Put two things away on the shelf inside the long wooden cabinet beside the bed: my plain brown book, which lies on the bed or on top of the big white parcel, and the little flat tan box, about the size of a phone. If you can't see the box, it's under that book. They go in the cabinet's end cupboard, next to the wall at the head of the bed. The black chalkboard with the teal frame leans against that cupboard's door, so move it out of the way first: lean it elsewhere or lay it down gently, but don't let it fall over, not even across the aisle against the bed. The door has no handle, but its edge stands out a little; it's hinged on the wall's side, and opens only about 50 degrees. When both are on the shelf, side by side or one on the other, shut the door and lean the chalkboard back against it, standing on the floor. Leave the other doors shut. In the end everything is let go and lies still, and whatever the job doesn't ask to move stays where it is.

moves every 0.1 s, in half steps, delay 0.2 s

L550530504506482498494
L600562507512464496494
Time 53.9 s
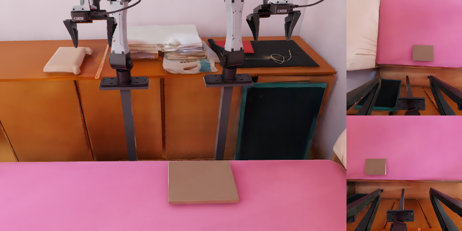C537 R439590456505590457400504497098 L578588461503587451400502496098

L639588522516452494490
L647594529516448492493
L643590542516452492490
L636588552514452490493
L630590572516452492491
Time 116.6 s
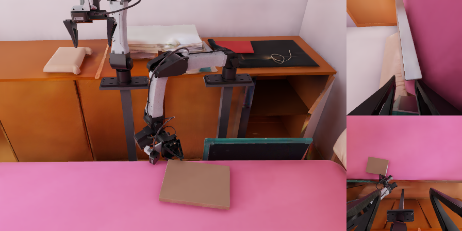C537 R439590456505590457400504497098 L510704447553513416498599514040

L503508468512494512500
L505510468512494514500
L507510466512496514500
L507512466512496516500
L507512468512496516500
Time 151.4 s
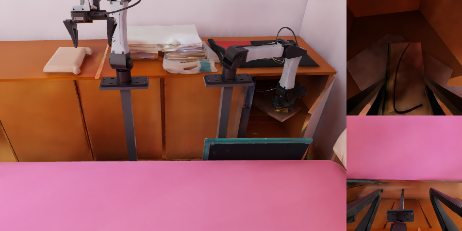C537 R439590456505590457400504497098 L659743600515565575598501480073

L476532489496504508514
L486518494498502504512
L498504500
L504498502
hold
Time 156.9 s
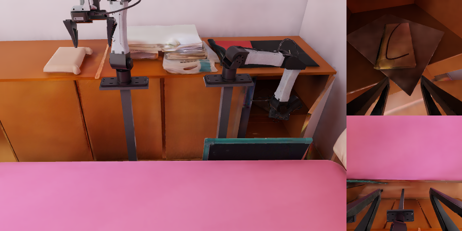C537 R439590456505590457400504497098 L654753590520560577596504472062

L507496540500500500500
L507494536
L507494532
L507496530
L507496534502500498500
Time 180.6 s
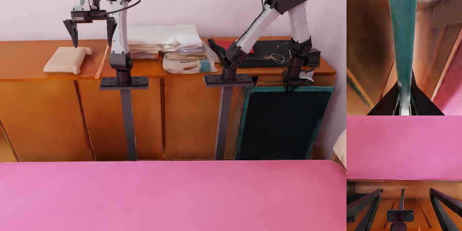C537 R439590456505590457400504497098 L641693550498600500498500400013

hold
L500514500
L500524500
L500534500
L500544498
L496542498
L490538496
L486530496498500506514
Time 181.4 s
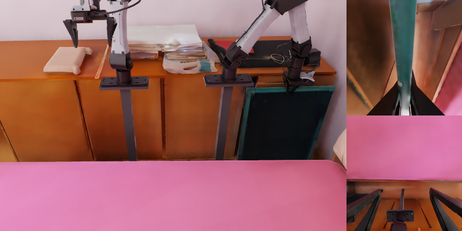C537 R439590456505590457400504497098 L643694550501600501498501400013

L486526496498500506508
L486526496498500506506
L480528495498500508500
L476528493498500508500
L476528493498500508500
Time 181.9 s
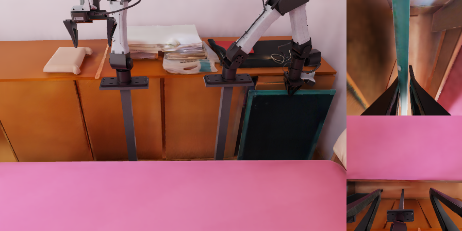C537 R439590456505590457400504497098 L645695551502600501498501400021

L476524493498500508500
L480516493498500508500
L486508496
L494504516496500502500
L495504534492500502500
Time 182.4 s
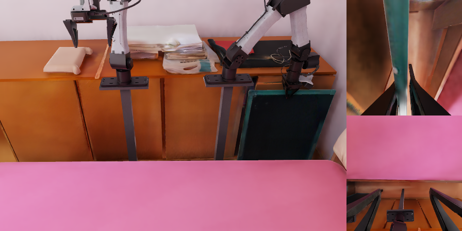C537 R439590456505590457400504497098 L642698550500600500498500400021

L496506550488500502500
L500504556486502500500
L504498550488504500509
L505496540488508500509
L503490522496508500505
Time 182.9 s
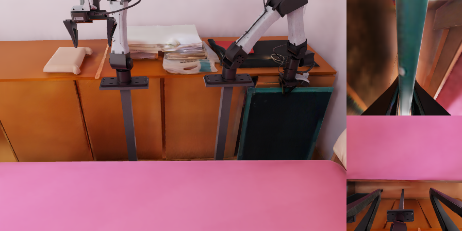C537 R439590456505590457400504497098 L641700558499600496502496400023

L502486510504508500500
L502480514512504500500
L502476516518504501500
L503470518520504499500
L507464520524502497500
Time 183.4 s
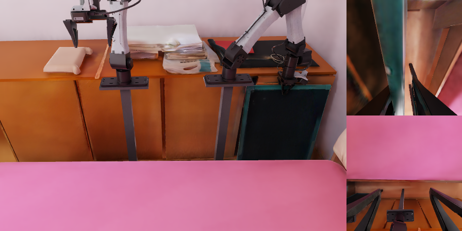C537 R439590456505590457400504497098 L641700561499600494500494400029

L513458520524502495500
L519456521526500493500
L519456521524500493500
L517456521524498493500
L517456521524498493500
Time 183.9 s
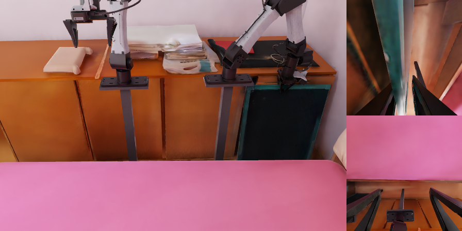C537 R439590456505590457400504497098 L639698563495600506498506400029

L517456521524498493500
L518446515522500493500
L518436511518500493500
L514416498512498492506
L508402486506498494506
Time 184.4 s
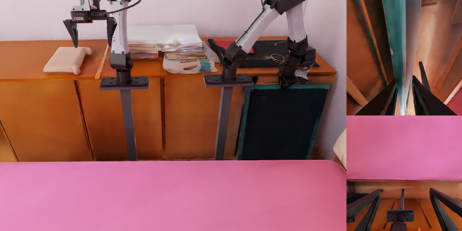C537 R439590456505590457400504497098 L640694565495598517497517401029

L493382464500498496521
L482370445494498498518
L472364431490498500527
L464366425486496502518
L468408445488496504510
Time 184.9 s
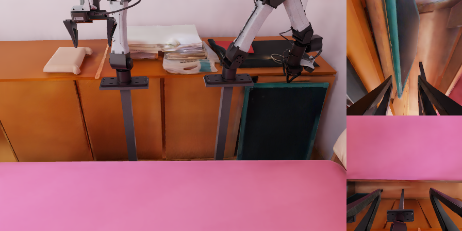C537 R439590456505590457400504497098 L641676560500598519497519402056

L479444471492496504500
L488472490496496502500
L496478498
L504478500
L506478502
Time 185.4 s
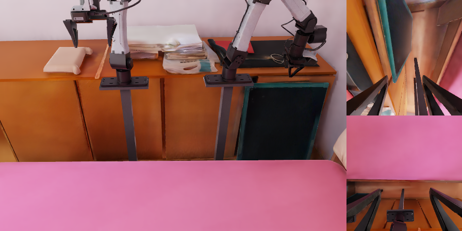C537 R439590456505590457400504497098 L636664551497599514497514401069

L508480502
L510482502500498494500
L508488502
L504494502
hold
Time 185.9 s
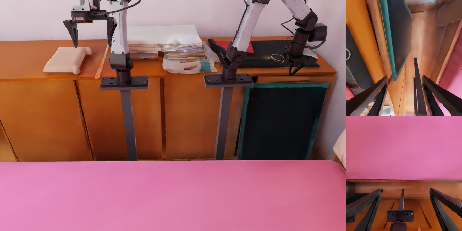C537 R439590456505590457400504497098 L637662551498599514498514401069

hold
hold
hold
hold
hold
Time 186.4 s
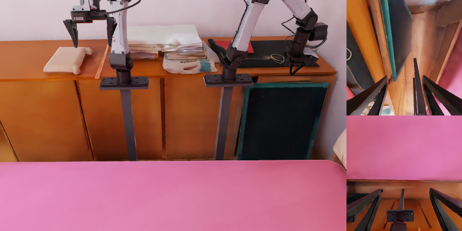C537 R439590456505590457400504497098 L637661551498599514498514401069

hold
hold
hold
hold
hold
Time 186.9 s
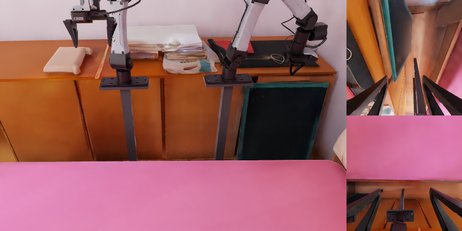C537 R439590456505590457400504497098 L637661551498599514498514401069

hold
hold
hold
hold
hold
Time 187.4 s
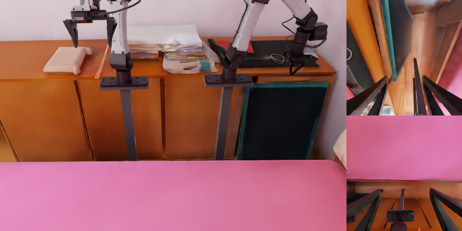C537 R439590456505590457400504497098 L637661551498599514498514401069

done
